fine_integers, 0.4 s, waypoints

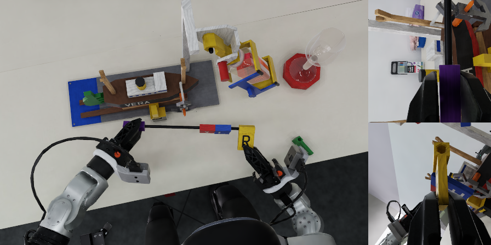R 200 -106 139, 80 49 35, 48 -16 -87, 6. L 288 107 150, 65 -71 -28, -36 4 -93, 15. Camera 142 39 844, 19 -4 -98, -19 -98 0
20034,-10554,13942,-12471,4020,-12220,647,28841,10745,15011,-10916,20300,-16661,1489

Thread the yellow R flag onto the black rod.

20320,-9353,13867,-12492,3948,-12274,0,28846,10753,15006,-10903,20315,-16677,0
